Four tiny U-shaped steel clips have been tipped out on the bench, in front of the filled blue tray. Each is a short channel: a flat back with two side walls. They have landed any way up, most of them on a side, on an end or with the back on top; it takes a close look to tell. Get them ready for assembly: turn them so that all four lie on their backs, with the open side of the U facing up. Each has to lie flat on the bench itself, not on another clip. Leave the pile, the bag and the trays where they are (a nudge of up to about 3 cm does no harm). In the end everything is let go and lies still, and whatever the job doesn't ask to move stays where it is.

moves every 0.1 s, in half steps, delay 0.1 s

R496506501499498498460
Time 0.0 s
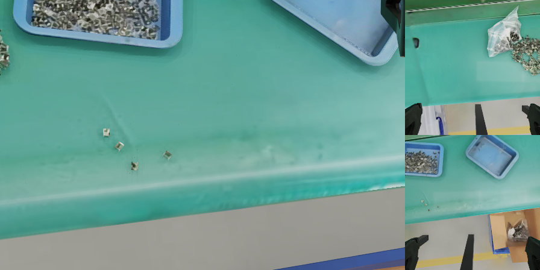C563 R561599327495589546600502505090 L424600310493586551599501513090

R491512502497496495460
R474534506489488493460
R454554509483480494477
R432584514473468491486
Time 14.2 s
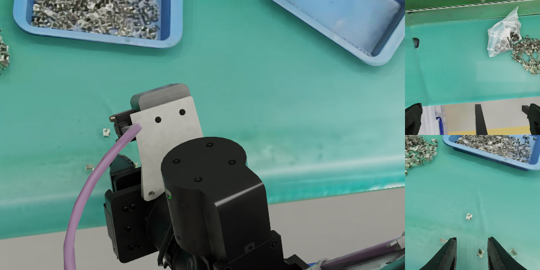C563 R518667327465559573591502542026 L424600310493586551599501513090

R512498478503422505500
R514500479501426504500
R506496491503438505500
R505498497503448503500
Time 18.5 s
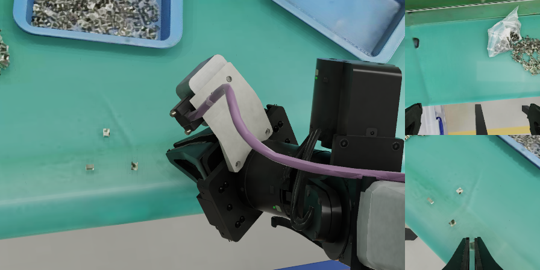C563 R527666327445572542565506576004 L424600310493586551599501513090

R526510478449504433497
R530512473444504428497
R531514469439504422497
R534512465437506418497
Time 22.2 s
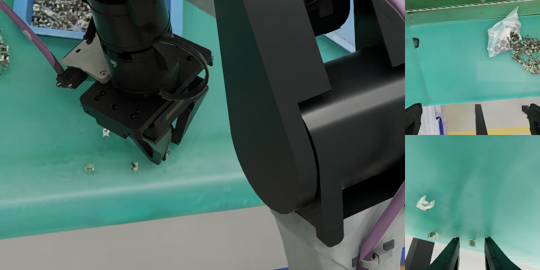C563 R525676330533591475563498577021 L424600310493586551599501513090

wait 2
R500492500500502500507
R500486498500502500507
R500480498
R498474500500504500500
R488470499503516503500
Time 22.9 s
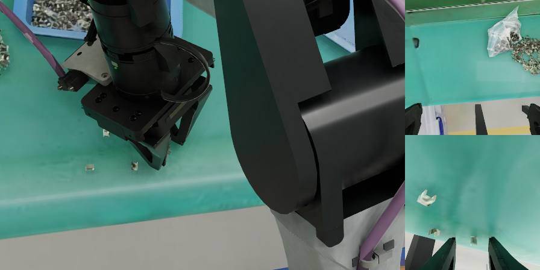C563 R525676329534590473563499577027 L424600310493586551599501513090

R478464498507530504500
R457464499511552507500
R442462500514568510500
R426466499518584511500
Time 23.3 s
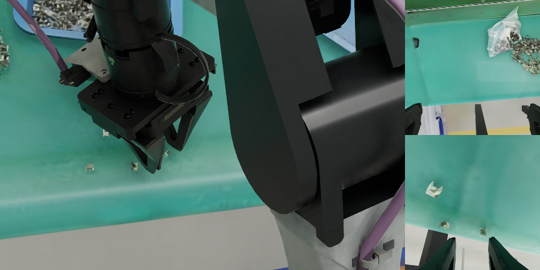C563 R524674328530590469574499567027 L424600310493586551599501513090

R417472495520594511500
R419476496520588509500
R423478501522580510500
R439488505520560509500
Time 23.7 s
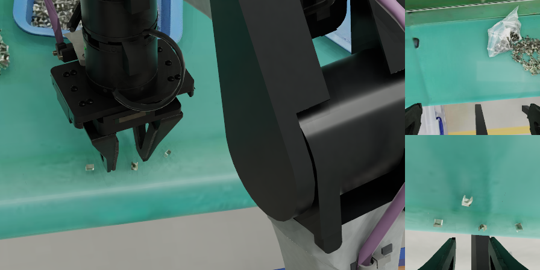C563 R516673326516592464594496533027 L424600310493586551599501513090

R453498506516544508500
R466502512514526508500
R476504514513512507500
R481502518512506509500
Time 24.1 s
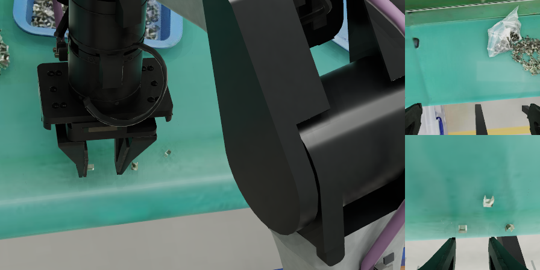C563 R512674325509593465599495514027 L424600310493586551599501513090

R483504516510504509500
R484504514511502507500
R486504515509502506500
R486504513509502506500
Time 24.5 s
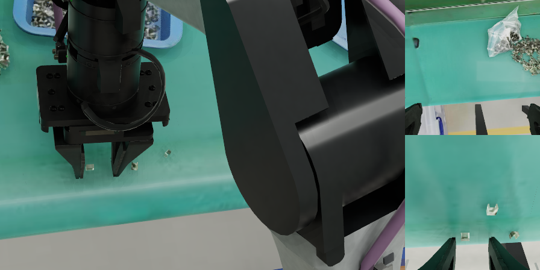C563 R512676325508594466599496512027 L424600310493586551599501513090

R486502513507502506500
R489502512507502506500
R489500512507502506500
R489500512507502506500
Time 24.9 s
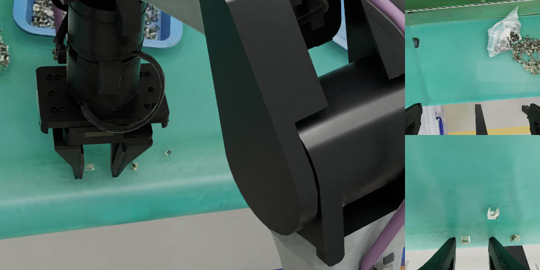C563 R512676325508594466599496512027 L424600310493586551599501513090

R489500512507502504500
R489500512507502504500
R489500512507502504500
R489500512507500506500
R489500512507500506500
R489500512505500505500
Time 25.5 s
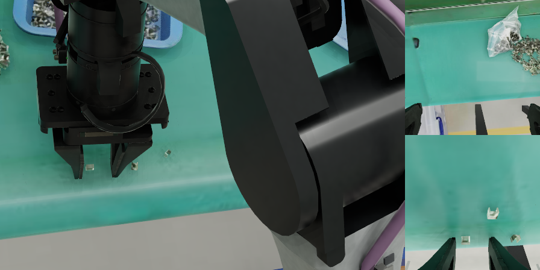C563 R512676325507594467599496511027 L424600310493586551599501513090

R491500510505500503500
R494498509
R494498509
R496498507
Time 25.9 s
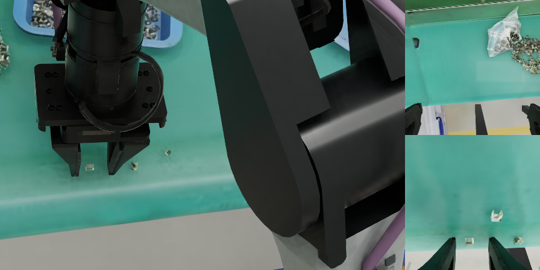C563 R511676326506594468599497511027 L424600310493586551599501513090

R497498505
R497498505
R499498504
R499498504
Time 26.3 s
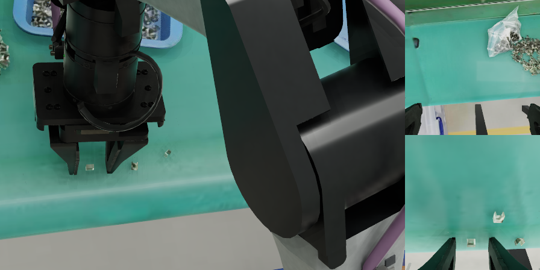C563 R510676326506595468599498511027 L424600310493586551599501513090

hold
hold
hold
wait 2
R505498497
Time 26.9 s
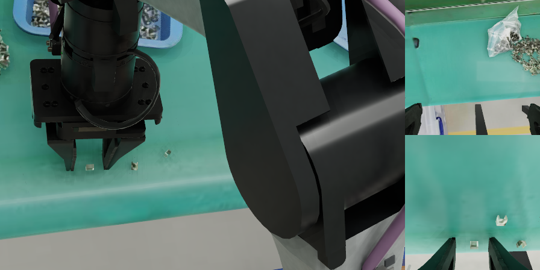C563 R510676327505595470599498511027 L424600310493586551599501513090

R505498495
R505500495
R505498495496500499473
R505498495496500499473
R505498495496500499490
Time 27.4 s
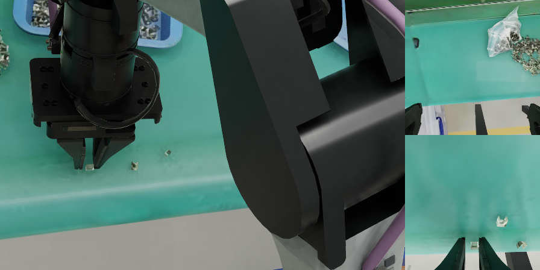C563 R509676327505595470599499511008 L424600310493586551599501513090

R506498493
R506500493
R506500493
R504500493
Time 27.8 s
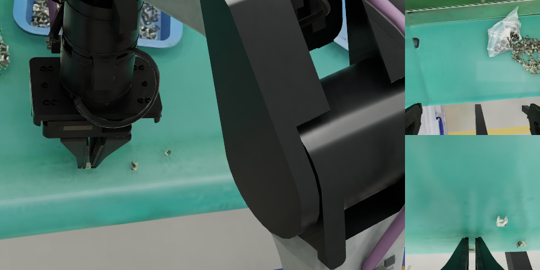C563 R509676327505595470599499511005 L424600310493586551599501513090

R503500495
R501500496
hold
hold
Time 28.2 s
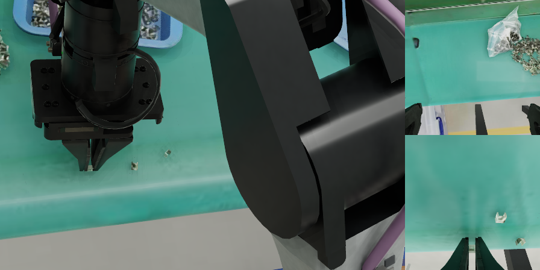C563 R510676326505595469599498511005 L424600310493586551599501513090

hold
R500496500
R500490500
R499482504506498500496
R498478510512498501496
R495470519526494505496
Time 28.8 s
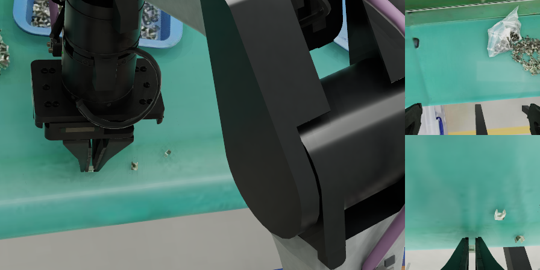C563 R510676326506595468599498512005 L424600310493586551599501513090

R493462527541492509496
R488458530561488512496
R482460537573484515496
R479468540582482519496
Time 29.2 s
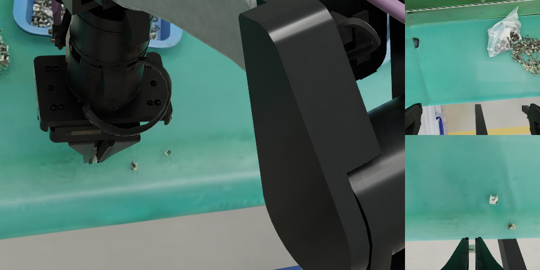C563 R510670326503599484599499515005 L424600310493586551599501513090

R478474546589480523496
R480476544589480525496
R475472547590480527496
R472466551587482531496
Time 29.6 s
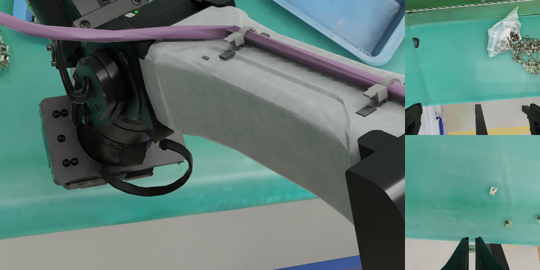C563 R511668324495598517597500526005 L424600310493586551599501513090

R471462550585484532496
R471458550578486533496
R469452548576486534496
R472450544572486533496
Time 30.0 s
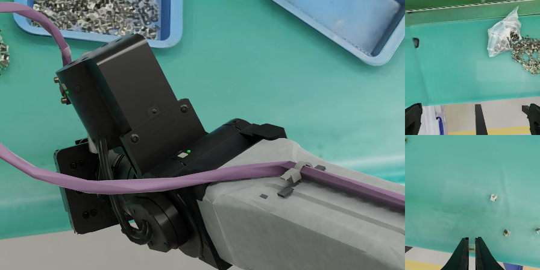C563 R511667323483588544594501535005 L424600310493586551599501513090

R474448539568488532496
R474448537562490531496
R475448535556492531496
R477454533549494527496
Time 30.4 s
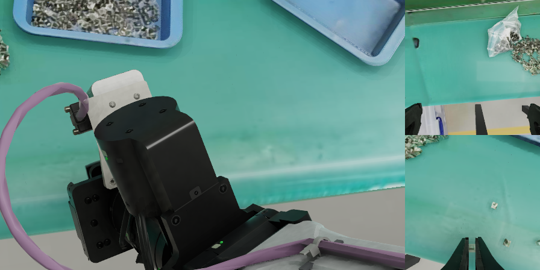C563 R511668323472574560591501542005 L424600310493586551599501513090

R480468528541496525496
R486482523530498518496
R489486520525498517496
R487486519521500516496
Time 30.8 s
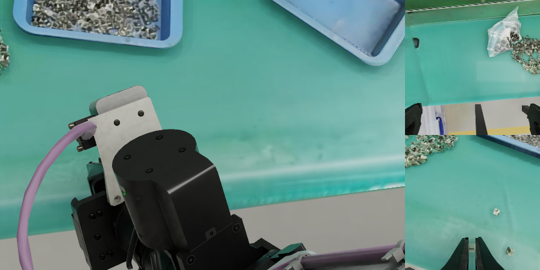C563 R511669323466566567590500545005 L424600310493586551599501513090

R487490517519500513496
R490494514515500512496
R493494511513500512496
R493490511512500509496
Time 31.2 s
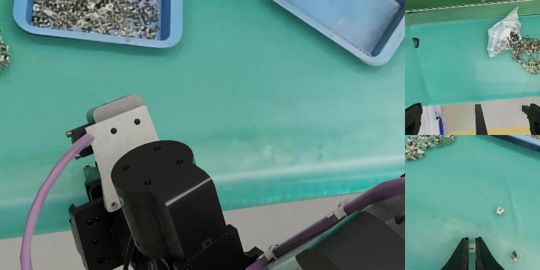C563 R510672324465564568589500545005 L424600310493586551599501513090

R499494504509500506496
R501496502507502506496
R502496500505502505496
R502494499505502505496
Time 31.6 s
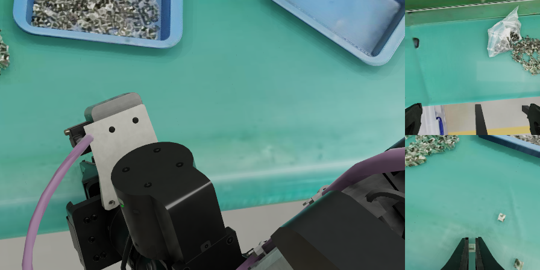C563 R509672325464562570589501545005 L424600310493586551599501513090

R502496499503502505496
R502496499
R502496499
R502496499
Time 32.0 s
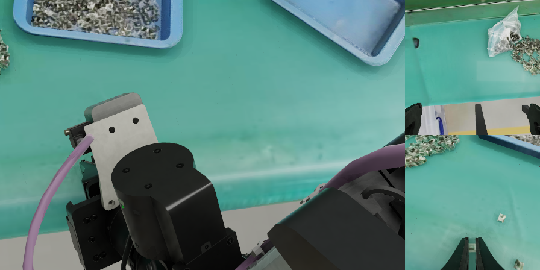C563 R510672325464562570589501545005 L424600310493586551599501513090

R500496500
R500496502
R500496502
R500496502
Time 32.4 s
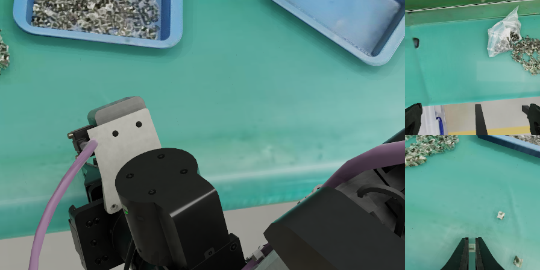C563 R510672325464561571589501545005 L424600310493586551599501513090

R500496502
R500496502
R500496502502500500522
R500496502502500500522
R500496502502500500516
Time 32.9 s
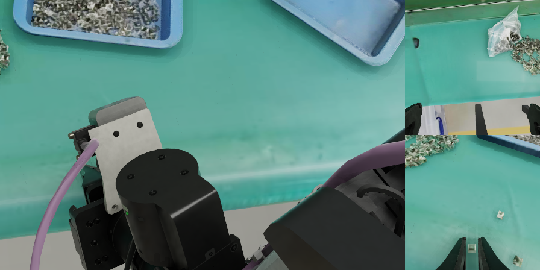C563 R510672324464561571589502545018 L424600310493586551599501513090

R498496501
R498496501
R498496501
R498496501
R500496502
hold
hold
R500496502
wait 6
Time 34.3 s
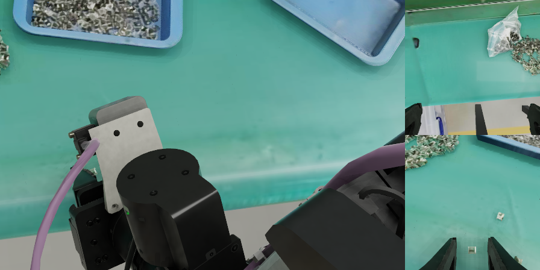C563 R510672325463560571589502545026 L424600310493586551599501513090

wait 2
R502500499499500498500
R503500495497500497500
R502494492495498497500
R500492492495494497500
